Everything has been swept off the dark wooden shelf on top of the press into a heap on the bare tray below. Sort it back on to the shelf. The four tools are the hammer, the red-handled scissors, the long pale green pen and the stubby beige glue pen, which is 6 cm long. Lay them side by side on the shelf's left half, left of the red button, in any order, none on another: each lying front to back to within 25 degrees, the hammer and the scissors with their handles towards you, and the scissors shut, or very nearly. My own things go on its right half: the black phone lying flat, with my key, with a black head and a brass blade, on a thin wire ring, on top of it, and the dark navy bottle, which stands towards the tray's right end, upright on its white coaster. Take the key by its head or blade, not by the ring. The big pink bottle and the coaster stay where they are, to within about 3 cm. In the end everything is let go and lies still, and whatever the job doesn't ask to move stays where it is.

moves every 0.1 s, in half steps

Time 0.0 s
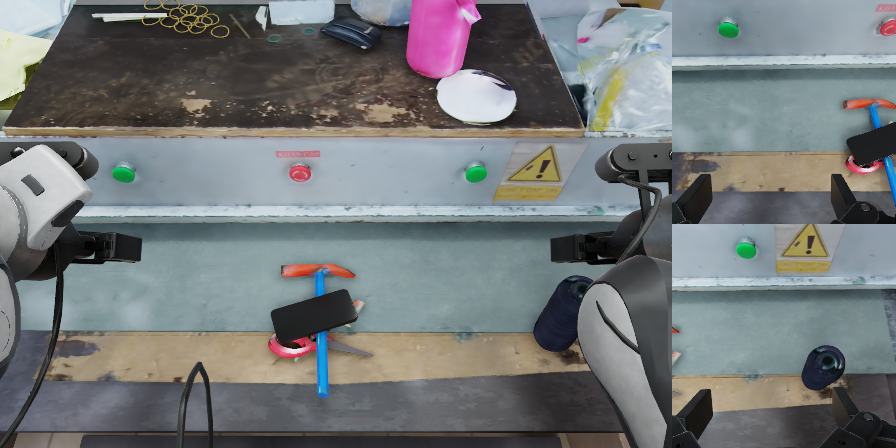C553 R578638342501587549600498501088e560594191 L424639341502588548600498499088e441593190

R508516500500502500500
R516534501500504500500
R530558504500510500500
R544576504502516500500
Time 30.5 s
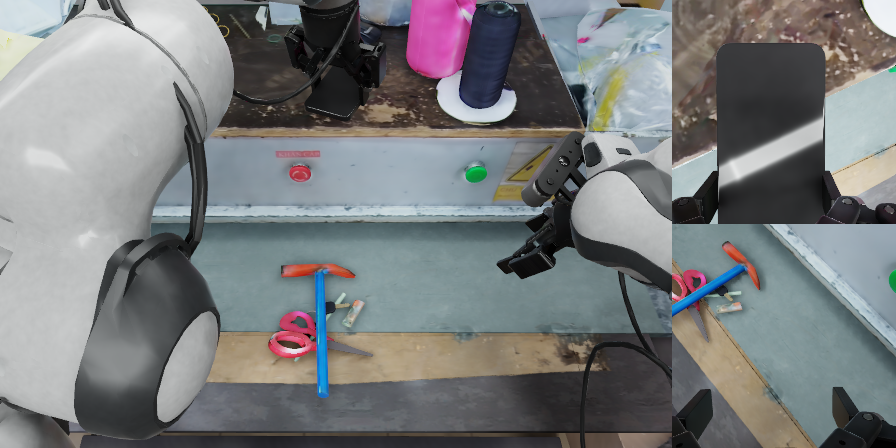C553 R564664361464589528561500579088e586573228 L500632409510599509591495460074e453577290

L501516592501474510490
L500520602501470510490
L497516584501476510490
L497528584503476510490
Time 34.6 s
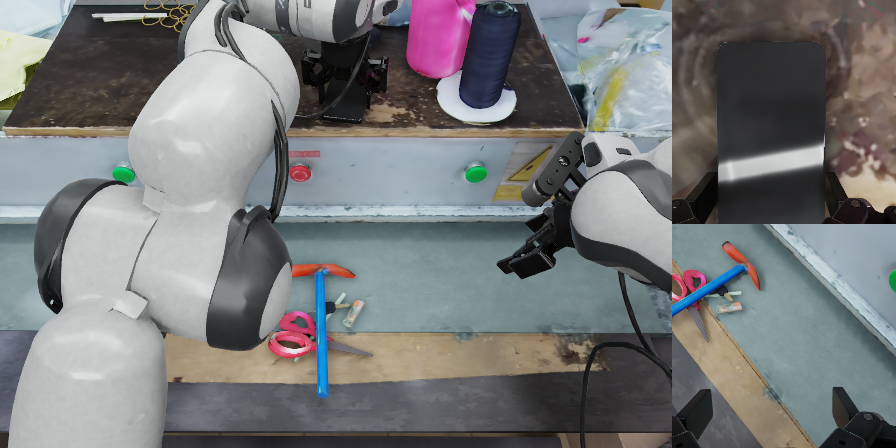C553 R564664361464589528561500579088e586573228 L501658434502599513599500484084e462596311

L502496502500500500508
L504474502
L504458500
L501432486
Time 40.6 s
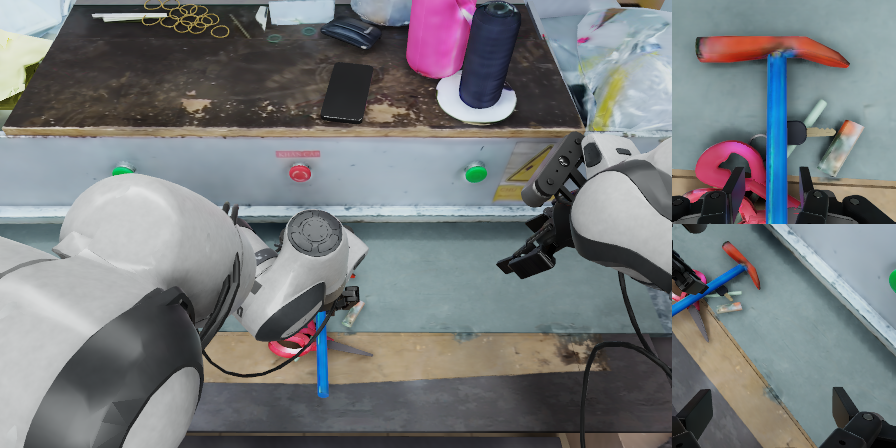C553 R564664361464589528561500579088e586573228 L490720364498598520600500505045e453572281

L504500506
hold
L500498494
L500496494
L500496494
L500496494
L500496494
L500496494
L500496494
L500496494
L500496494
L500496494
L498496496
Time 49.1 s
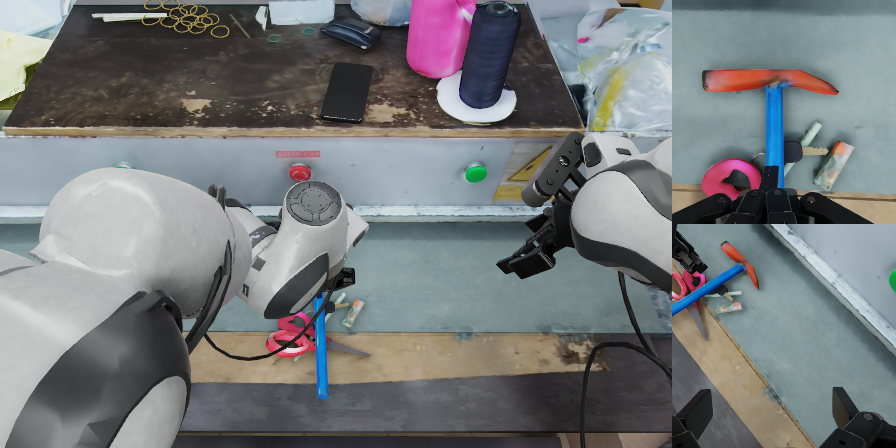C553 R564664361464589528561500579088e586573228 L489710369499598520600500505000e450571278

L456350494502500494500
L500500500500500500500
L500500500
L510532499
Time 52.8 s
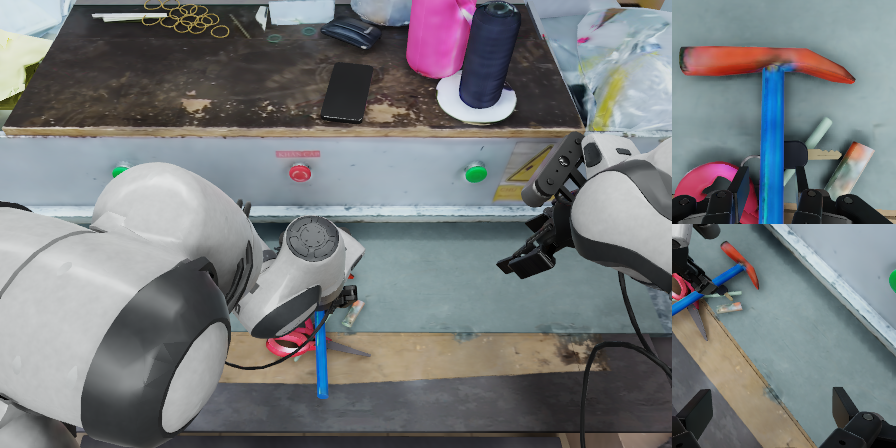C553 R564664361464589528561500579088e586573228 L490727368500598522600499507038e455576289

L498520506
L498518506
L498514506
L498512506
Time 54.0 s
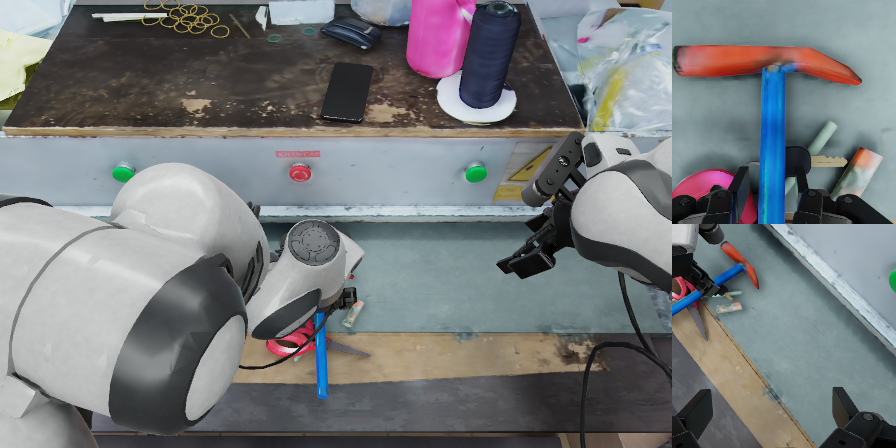C553 R564664361464589528561500579088e586573228 L489730368499597522600499507038e457578291

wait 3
L500502502
L500506504
L500506504
L500506502
hold
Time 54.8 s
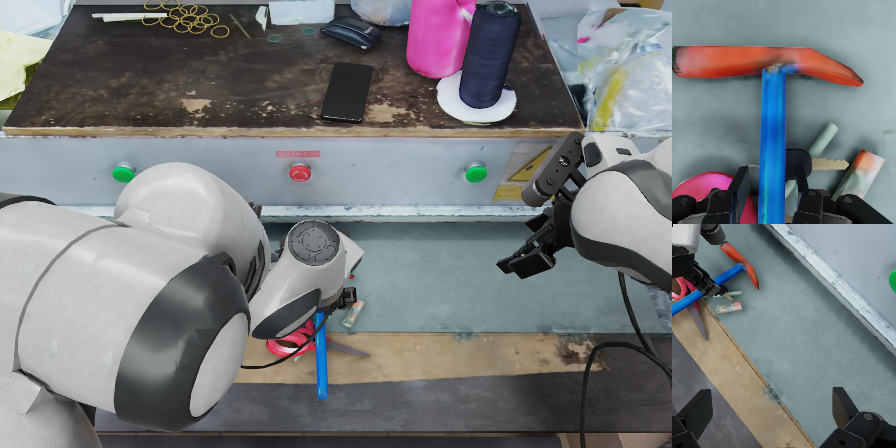C553 R564664361464589528561500579088e586573228 L489730369499597522600499507038e457579292

hold
hold
hold
L500500500500500500462
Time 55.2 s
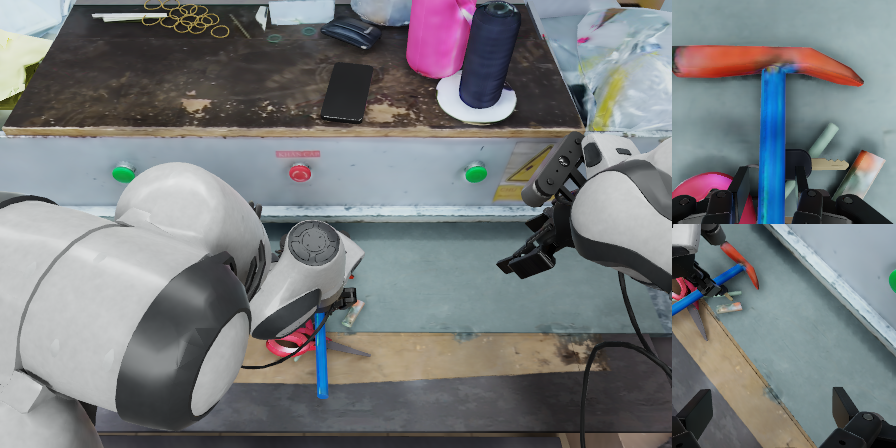C553 R564664361464589528561500579088e586573228 L489731369499597522600499507037e457579292

L500500500500500500462
L500500500500500500465
L500500500500500500475
L500500500500500500479
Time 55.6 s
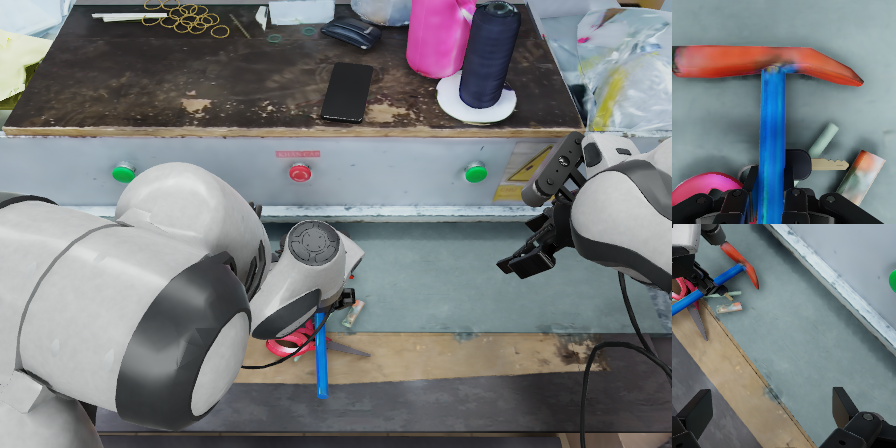C553 R564664361464589528561500579088e586573228 L489731369499597522600499507021e457579292

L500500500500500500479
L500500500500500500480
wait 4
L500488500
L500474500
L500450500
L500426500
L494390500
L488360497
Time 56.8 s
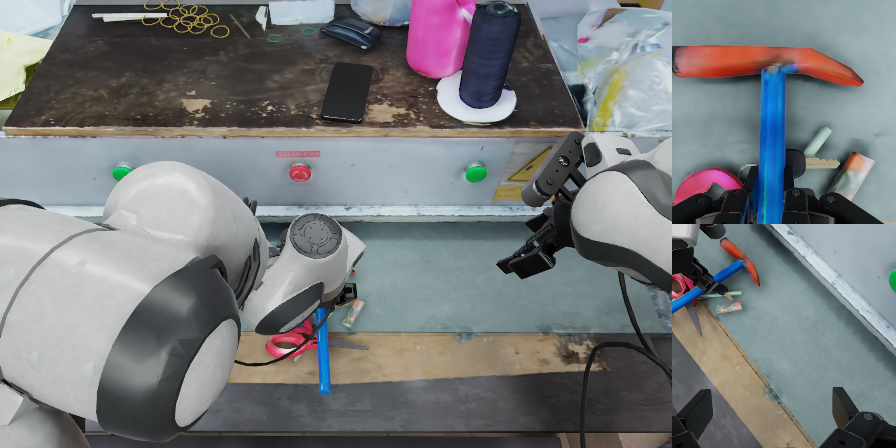C553 R564664361464589528561500579088e586573228 L490726370499597522600499509021e455576288

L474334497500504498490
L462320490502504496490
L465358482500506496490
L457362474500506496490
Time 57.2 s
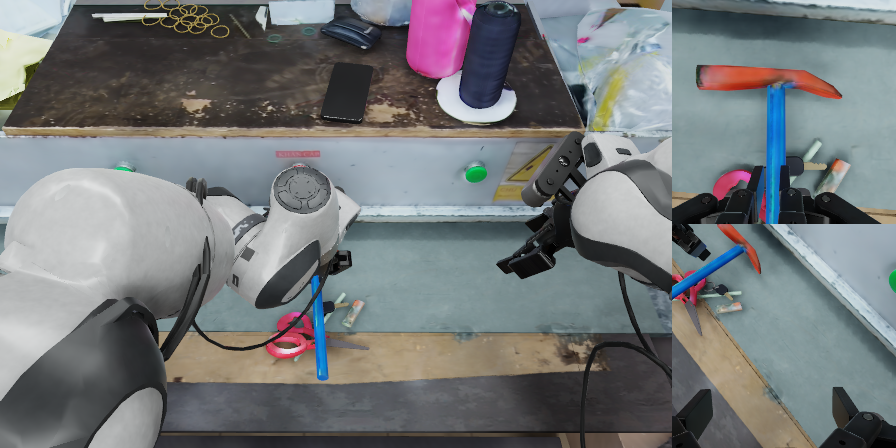C553 R564664361464589528561500579088e586573228 L487704374500597525600497509011e448570274

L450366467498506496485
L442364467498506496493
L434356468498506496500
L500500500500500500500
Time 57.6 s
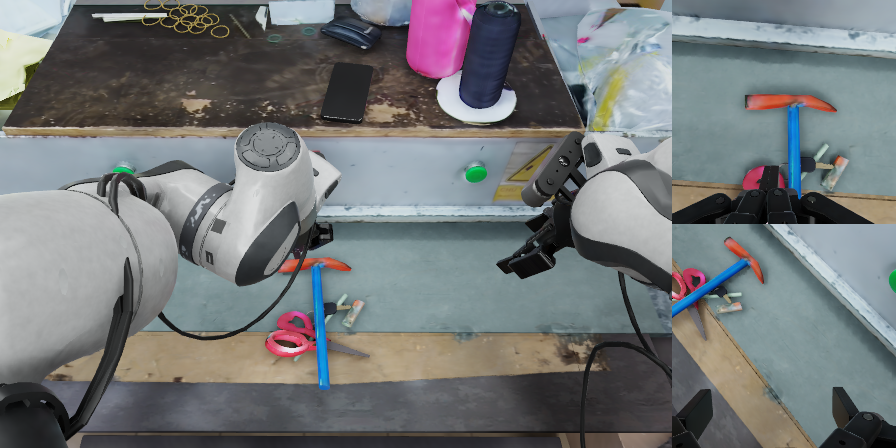C553 R564664361464589528561500579088e586573228 L480685374502596527600496509000e441566262

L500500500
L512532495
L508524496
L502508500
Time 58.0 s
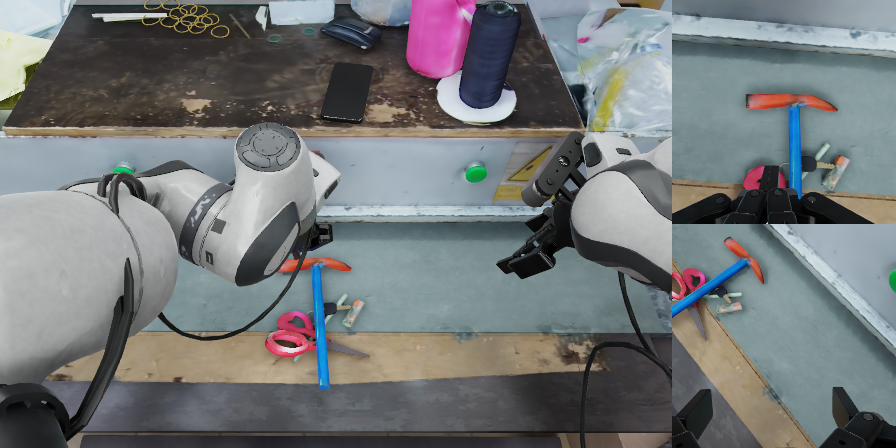C553 R564664361464589528561500579088e586573228 L481688374501597526600496509000e441566262

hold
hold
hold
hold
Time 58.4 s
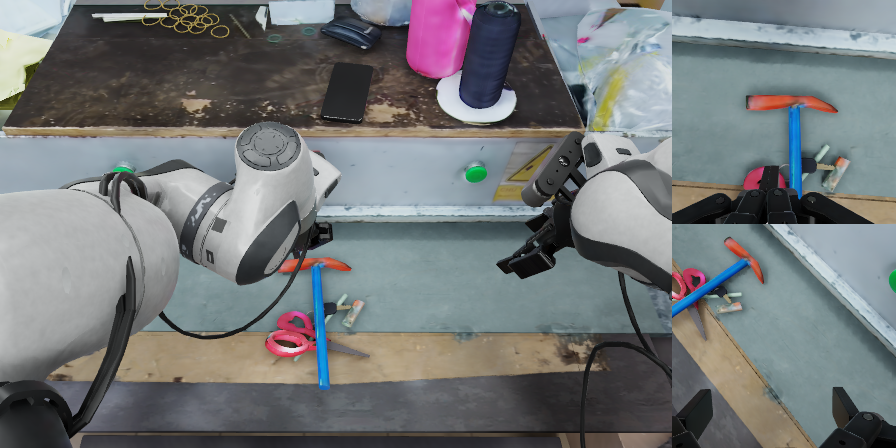C553 R564664361464589528561500579088e586573228 L481688374501597526600496509000e442566262

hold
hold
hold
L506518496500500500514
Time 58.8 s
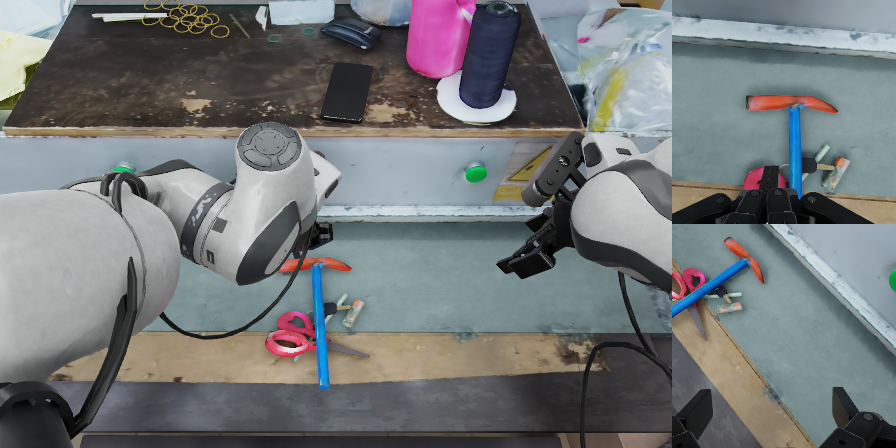C553 R564664361464589528561500579088e586573228 L481688374501597526600497509000e442566262

L512536495502500500507
L518564493502500500518
L523588491502498502510
L516580493502498504511
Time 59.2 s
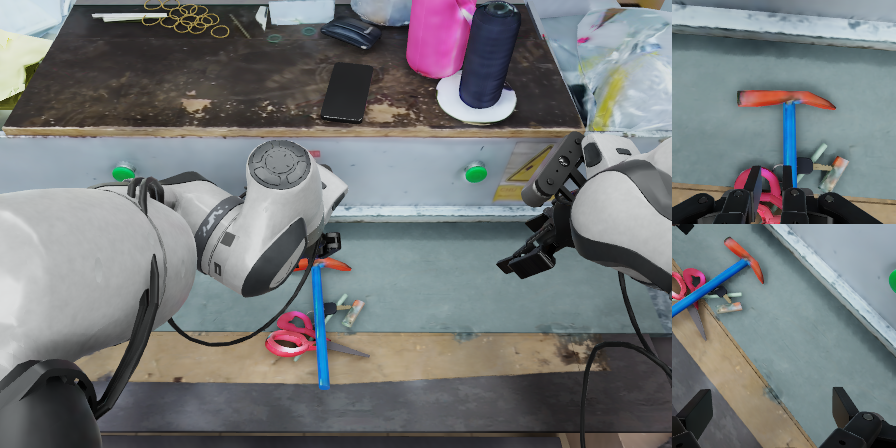C553 R564664361464589528561500579088e586573228 L483695373501596526600497509020e444567266

L518584495502500504516
L518586497504500502514
L518588497504500502514
L514566497504498502507
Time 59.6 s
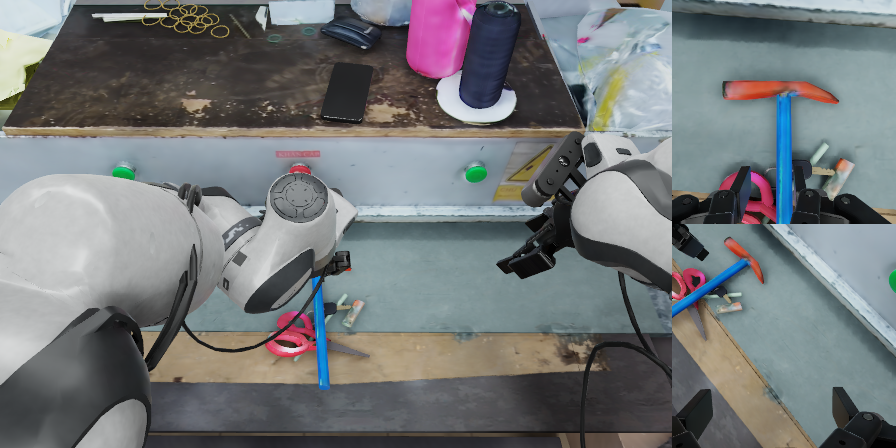C553 R564664361464589528561500579088e586573228 L486707372499596527600498509036e447569275

L512560499502498502507
L510552503504500502507
L510546509504500502507
L508544508
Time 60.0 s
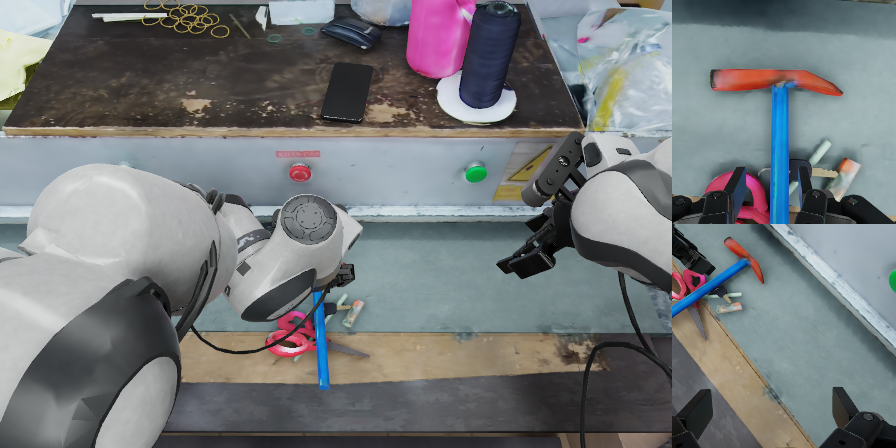C553 R564664361464589528561500579088e586573228 L488714372498596528600499510043e449572281

L508536508
L508530508
L505526510
L503524510
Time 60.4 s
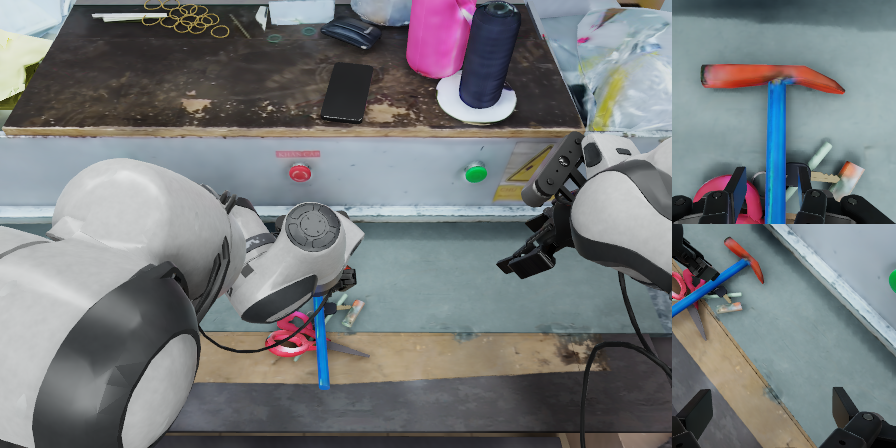C553 R564664361464589528561500579088e586573228 L488719372498596528599499510042e451574285

L503524510
L503524510
L504522508
L502516508
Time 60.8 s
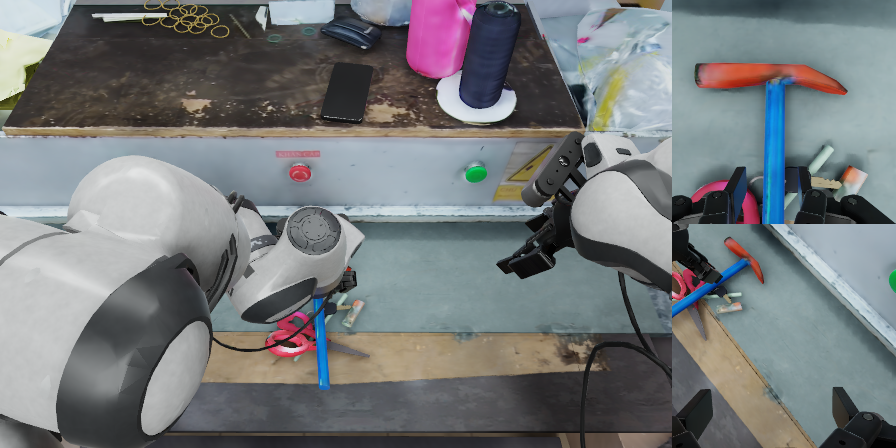C553 R564664361464589528561500579088e586573228 L489721373498596528599499510042e452575287

L502510506
L502506506
L502502504
hold
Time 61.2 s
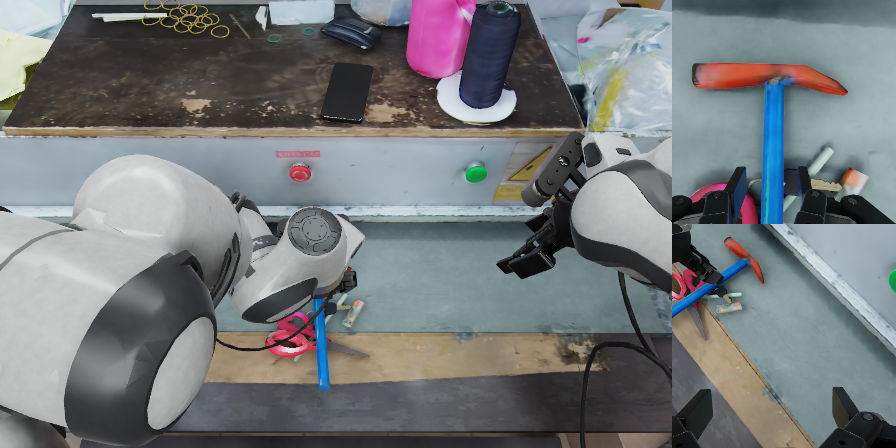C553 R564664361464589528561500579088e586573228 L489722373498596528599499510042e453576288

hold
hold
hold
hold
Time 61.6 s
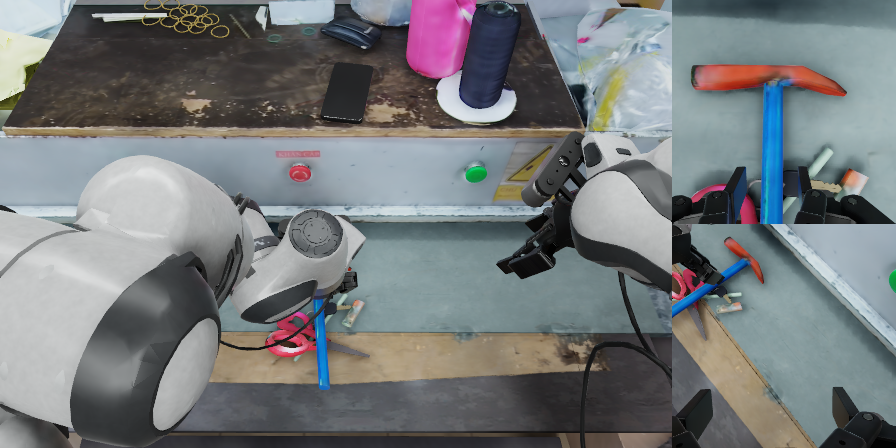C553 R564664361464589528561500579088e586573228 L489722373498596529600500510042e453576288

hold
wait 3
L498508506
L497516510
L497522514
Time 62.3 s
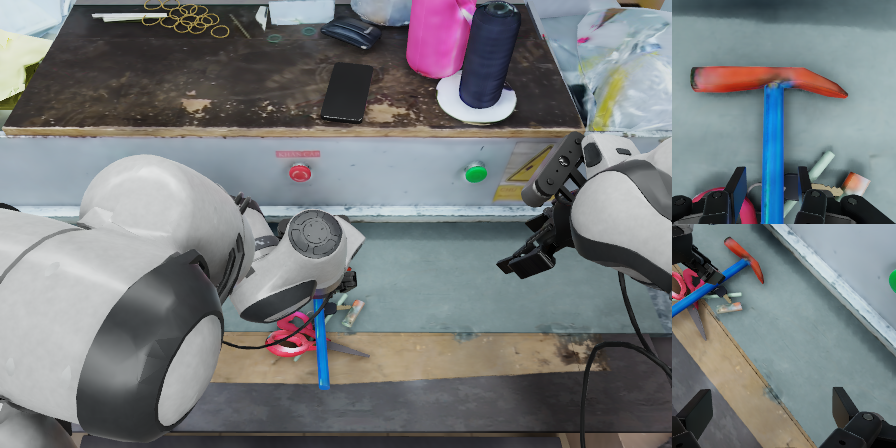C553 R564664361464589528561500579088e586573228 L489723374498596529600500509042e454576289

L499526514
L501528514
L501528512
L503524510
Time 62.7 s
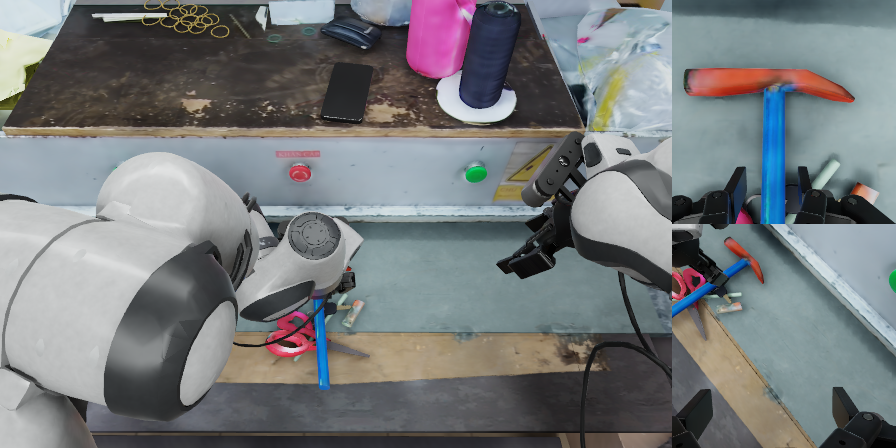C553 R564664361464589528561500579088e586573228 L488727376498596529600500509042e455579293

L501522510
L502520508
L502518508
L502516506
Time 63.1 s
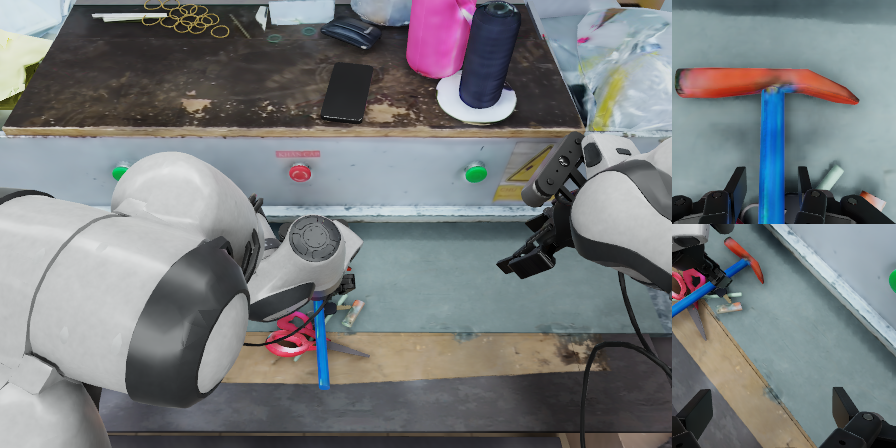C553 R564664361464589528561500579088e586573228 L488729377498596529600500509042e456580295

L502514506
L500514504
L500512504
L500510502
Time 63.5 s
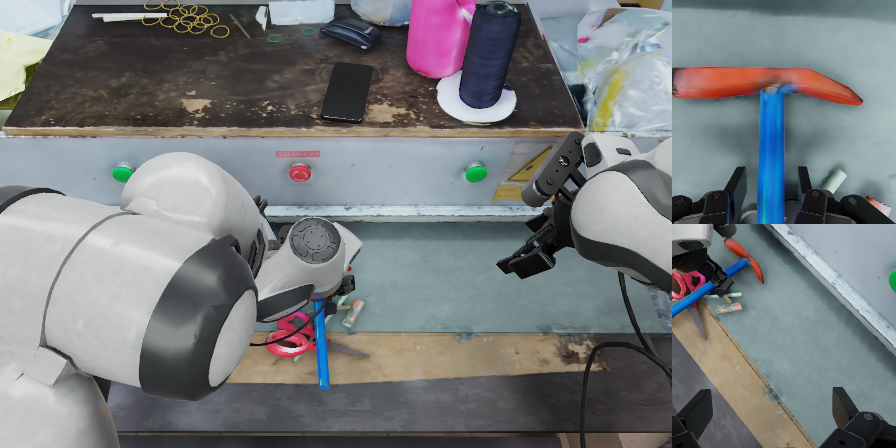C553 R564664361464589528561500579088e586573228 L488732377498596529600500509042e458582296

L500508502
L502504502
hold
hold
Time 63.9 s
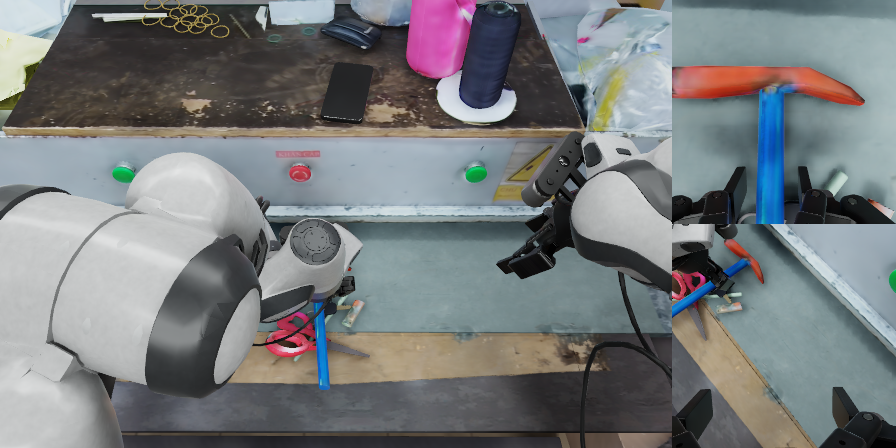C553 R564664361464589528561500579088e586573228 L488733377498596529600500509042e458582297

hold
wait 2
L498500500502500500460
L498500500502500500460
L500500498500500500461
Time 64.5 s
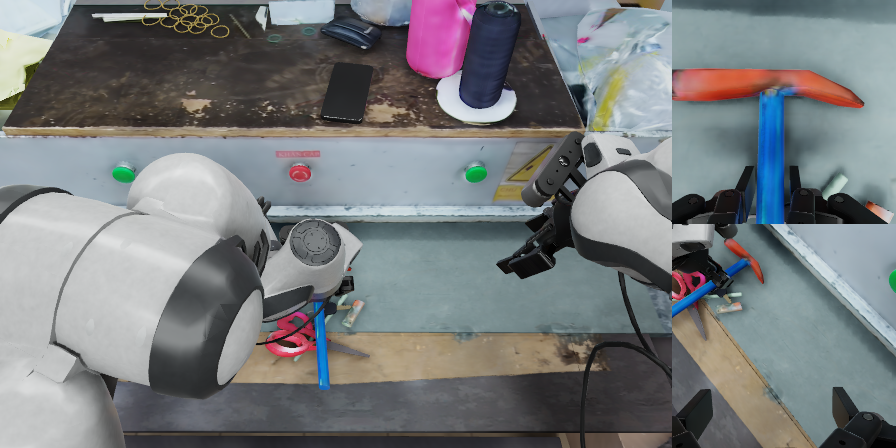C553 R564664361464589528561500579088e586573228 L488732378498596529600500509025e459582297

L500500498500500500471
L500500498500500500479
L500500498500500500479
L500500498500500500479
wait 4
L500494498
L500488498
L500480498
L500472498
L500464498
L500456498
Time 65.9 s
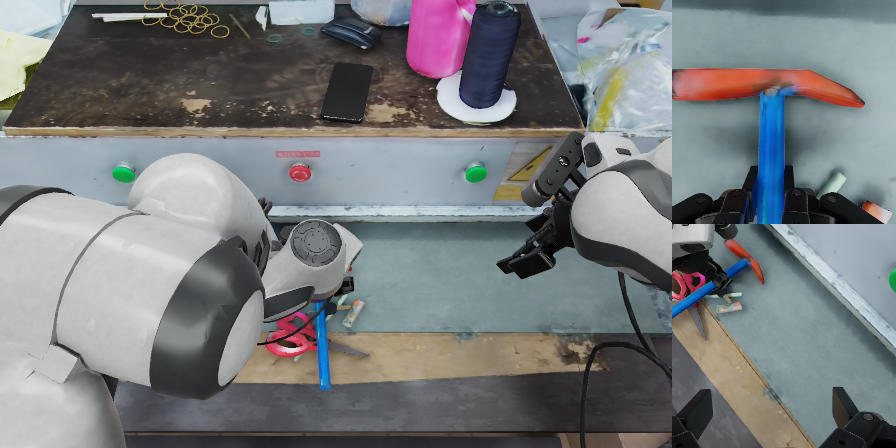C553 R564664361464589528561500579088e586573228 L489732378498596530600499509021e459582297

L498456498
L494458498
L490462497
L488466497
